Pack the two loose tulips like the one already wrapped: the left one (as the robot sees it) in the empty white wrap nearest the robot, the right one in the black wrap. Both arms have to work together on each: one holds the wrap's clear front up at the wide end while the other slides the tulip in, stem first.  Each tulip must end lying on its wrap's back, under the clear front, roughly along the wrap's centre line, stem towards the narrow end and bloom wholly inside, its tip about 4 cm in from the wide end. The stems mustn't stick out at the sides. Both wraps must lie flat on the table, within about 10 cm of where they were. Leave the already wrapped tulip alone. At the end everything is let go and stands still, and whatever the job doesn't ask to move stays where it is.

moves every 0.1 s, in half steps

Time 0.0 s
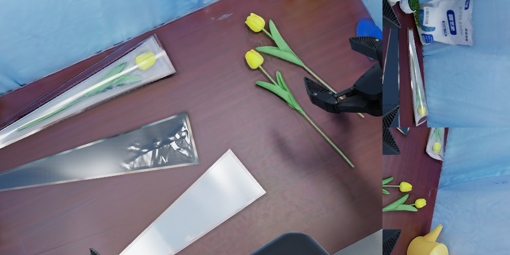C575 R559723343446559560575501566108e610710231 L447724259473527592596498529108e494672128

R497504501497494492495 L506506507496504500500
R494510504493490486495 L511512511491508501500
R487516512489484478490 L522520526485516500500e420514490
R481522514487480473492 L531530536478522502500e396528495
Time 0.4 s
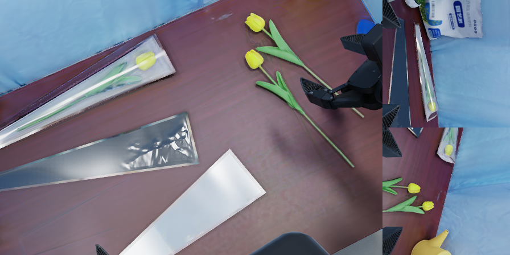C575 R558727343449569551569498572101e616708243 L450729262480537591598500521108e485675128

R475526520487476473489 L541532544475528503500
R468534522487476473492 L540532546476528501500
R466540525487478473490 L539528548476528501500
R464542526485478473493 L539528548476528501500
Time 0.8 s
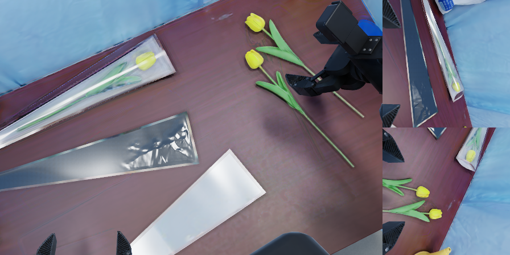C575 R552735347456583535555494583090e622699267 L458739270497556583600503501108e468688135

R464544526486478471490 L540526550478528502500
R469544531487480469493 L538528552477528504500
R471540534487480469490e472418624 L538528552476528501500
R473534541490480472493 L535530553476528501500
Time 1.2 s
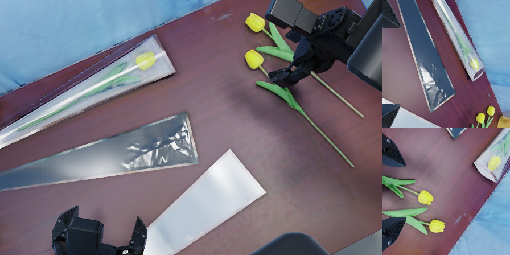C575 R545745351470594518540495592079e619685291 L467747278513571569598501481108e453704156

R469536531488480471490 L539530543476528506500
R472534528488478471493 L544530535477528508500
R474524528490478472490 L555532518478528511500
R479522526488478471493 L558532506477528515500
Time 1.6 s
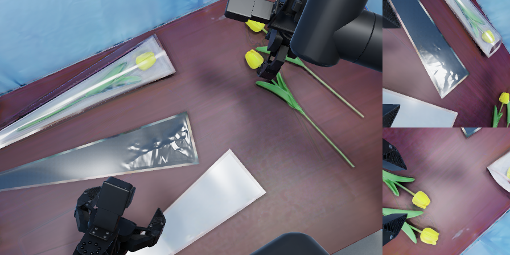C575 R539753354487599504524499597069e605675307 L477754282521582553593501462108e442710181

R484514519488478471490 L558534495476528518500e399460641
R493506517490478470493 L553538491471530523500e409452664
R499498514496488483495 L536526491477524519500e428454633
R499494513501468496493 L538530491474526522500e457458640
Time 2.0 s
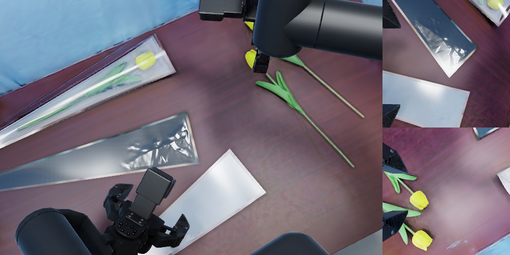C575 R537755356502600497509503600060e594666314 L488760280520590539586503448108e432706200

R502498505500444500494e530452505 L542536491473528524500e488466644
R509498504501464498500e520464504 L530524499486518514500
R510496506501452498500 L530524499487518512500
R501496503499422502500 L547532491479522515500e532480599
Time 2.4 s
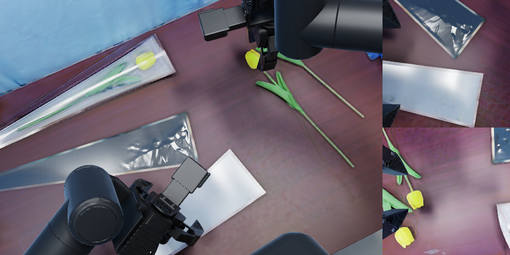C575 R536755357502600497468503595056e599659315 L496766278515596523576503435108e433702221

R510500502500450500500 L536520495486516509500
R509500504500450500500 L529524498487516512500
R501498503499424502500 L543532494481522514500e544470590
R512498507500452500500 L537522493487516510500e528466571
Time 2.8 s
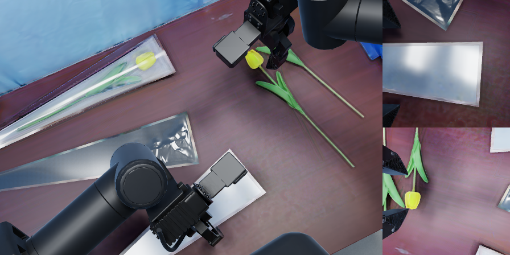C575 R537755356502600497430503571056e603656314 L505771277510599510567501426108e440698237

R510498508500450500500 L517522500492510510500
R503498503499428502500 L519530497490512509500
R508500507500452500500e496508500 L519522497493510506500
R503500508500446500500e483512504 L505516498e500476526
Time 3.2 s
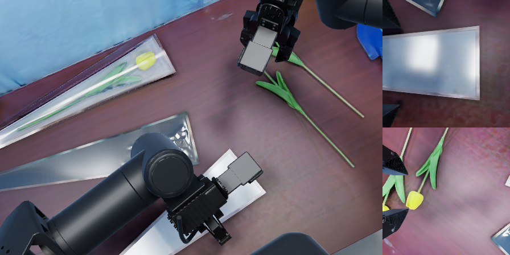C575 R538755356503600498407503535056e602655314 L509775276506600504562499422108e446695243

R498502499497418503500 L501516498e489470523
R500500504497412503500 L492510503
R503496510499412502500 L496504500
R500496511500422500500 Le493474519
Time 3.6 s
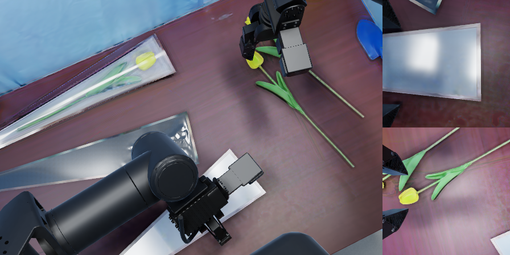C575 R538755356502600497404501471056e592655317 L509777276506600504562500422108e444692246

R499496508500434500500 Le489466523
R496506505499452502500e455502506 L493500502
R494512504499470502500 L496500500
R494516498499478502500
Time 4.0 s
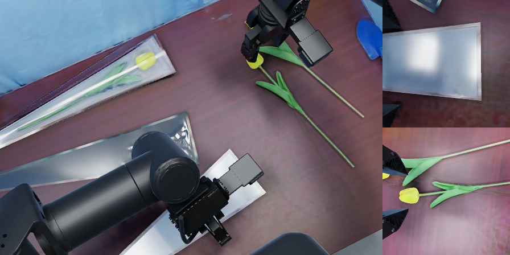C575 R538757357502600498419500442056e583655319 L509777276505600504562500421108e443688248

R497514497500486500500 Le493466523
R497512497500492500500 Le492462525
R499514497498492499500 L493500502
R499514497498492499500 L503500497
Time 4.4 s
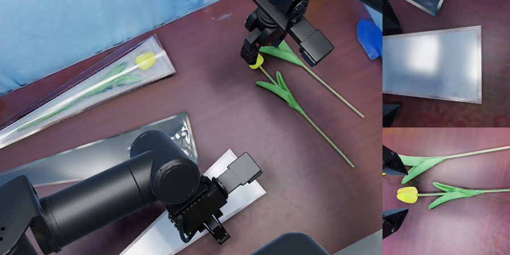C575 R537760357502600497423500436056e581656319 L508777277505600505562501422108e442685250

R501514498500494500500 L503500497
R503510499 Le499476514
R501504498e496492500 Le499478514
Re495490502 L497500503
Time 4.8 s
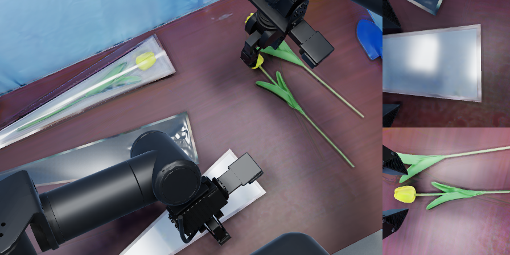C575 R538761357502600497424500435056e580656319 L508777277505600504562500421108e441682252

hold
hold
hold
hold
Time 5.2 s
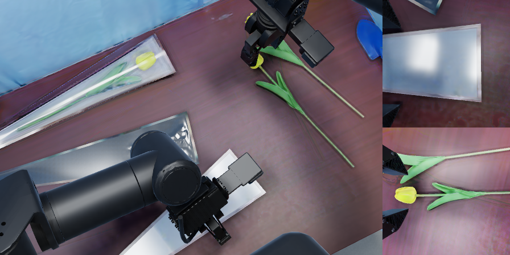C575 R538761357502600498424500435056e580655319 L508777276505600504562500421108e441682252

hold
hold
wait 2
L499508504
L498518510
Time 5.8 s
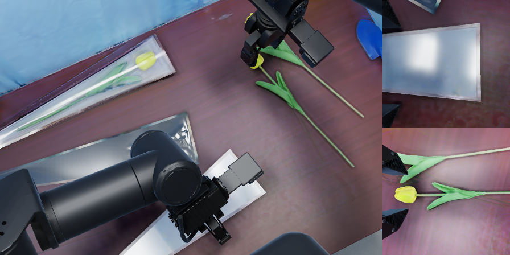C575 R538761357502600498424500435056e580655319 L509778277506600504562500421108e442682252

L496518509
L497516501
L498520499
L498520499
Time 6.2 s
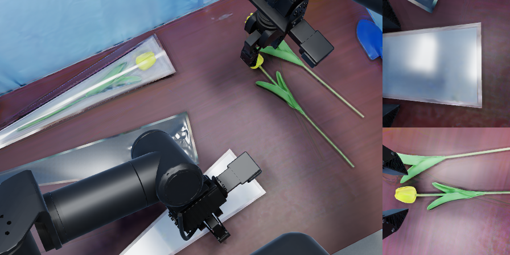C575 R538761357502600498424500435056e580655319 L508781278505600504562500421108e443683252

L500514500
L499512502
L497510501
L496502500
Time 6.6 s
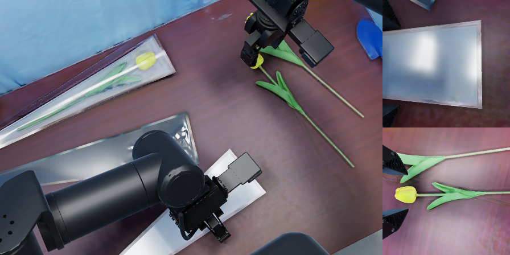C575 R538761357502600498424500435056e580655319 L509782278506600504561500421109e443683252

L496492500
L496486500499498502493
L495490502499498502493
L496496505502498501486
